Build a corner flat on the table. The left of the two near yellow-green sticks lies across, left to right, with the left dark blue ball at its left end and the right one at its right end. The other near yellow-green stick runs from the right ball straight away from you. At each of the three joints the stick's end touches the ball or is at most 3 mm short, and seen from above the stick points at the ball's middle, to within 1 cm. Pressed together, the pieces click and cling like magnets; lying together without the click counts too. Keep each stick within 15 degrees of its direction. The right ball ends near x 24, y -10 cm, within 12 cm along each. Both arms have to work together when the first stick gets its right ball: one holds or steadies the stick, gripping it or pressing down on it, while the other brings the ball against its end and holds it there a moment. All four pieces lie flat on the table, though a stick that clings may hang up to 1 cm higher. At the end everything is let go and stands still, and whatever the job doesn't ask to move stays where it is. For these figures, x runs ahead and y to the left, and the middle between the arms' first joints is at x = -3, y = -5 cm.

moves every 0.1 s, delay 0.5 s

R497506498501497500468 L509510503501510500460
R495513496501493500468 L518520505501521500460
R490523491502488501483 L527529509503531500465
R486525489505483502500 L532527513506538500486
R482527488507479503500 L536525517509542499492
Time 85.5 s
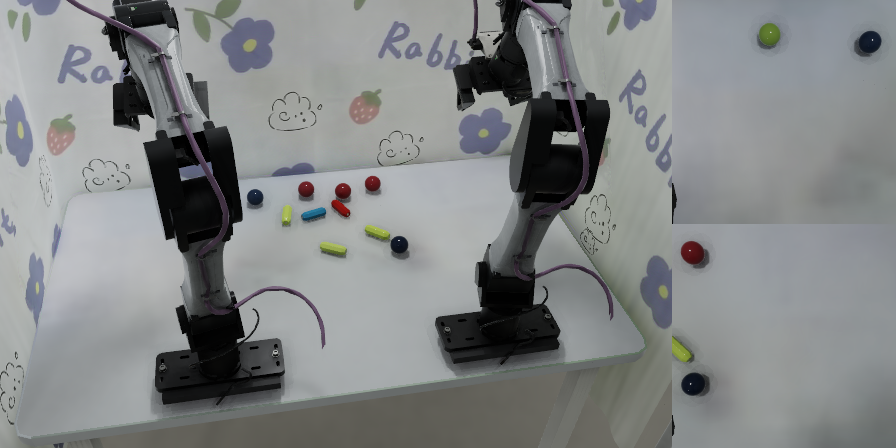C540 R569644498489589544598501521090 L437641475491587549599501515090

R480527490509476503500 L538523519510545499500
R478528492509475504500 L538524519511545498500
R478528492510475504500 L539525519510546498500
R478528493510475505500 L539529518509546497500
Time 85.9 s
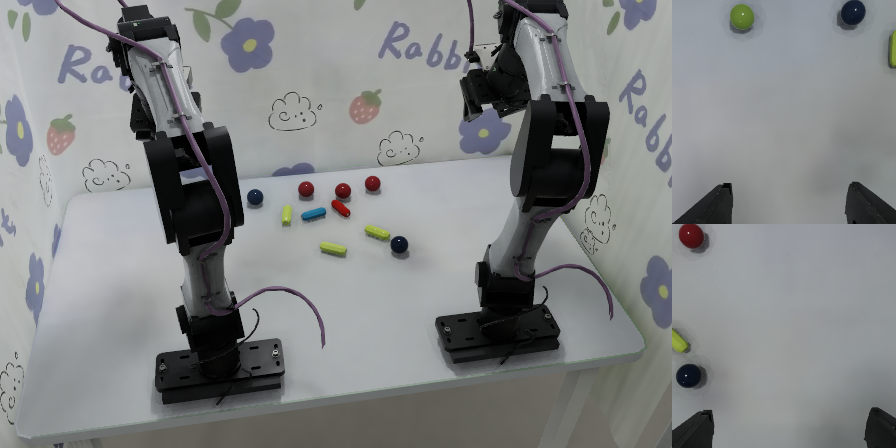C540 R568653495486590541596502528058 L442652474503589545600499495037

R478528492510474505500 L539529518509546496500
R478528492509474505500 L539529516509545495500
R477528491509474506500 L539529514508545495500
R477528491509474506500 L540530512508545494500
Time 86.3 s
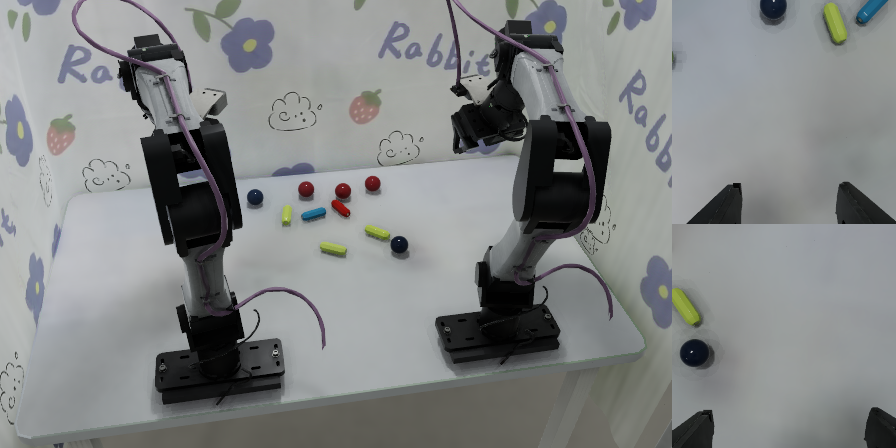C540 R562666489474588540587503550058 L453664478526587541587497450037

R477528490509474507500 L540530511507545494500
R477528490509474507500 L539530510506545493500
R477529489508474507500 L539529510506544493500
R477530489508474508500 L537525511506544492500
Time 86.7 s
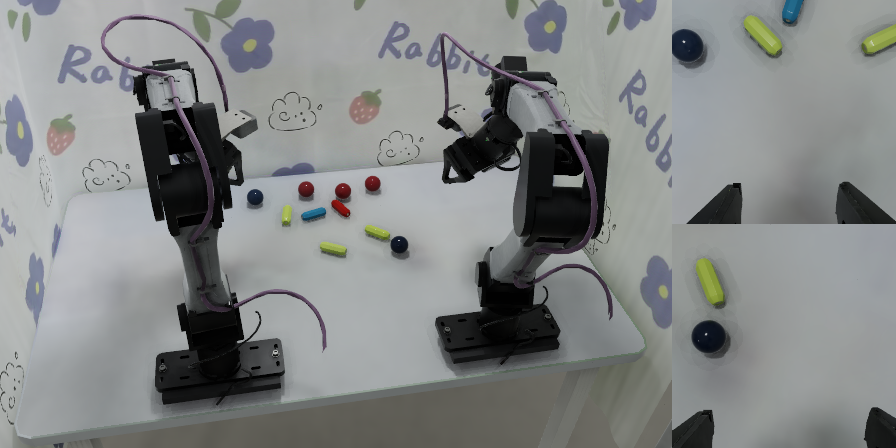C540 R557679485463586535573503568058 L463676482545585527558496419037

R476531489507474508500 L537524510506543492500
R474529493506479508500 L537525506504542492500
R473527498506483507500 L537527501502540492500
R474520502505489506500 L535527495500528493500
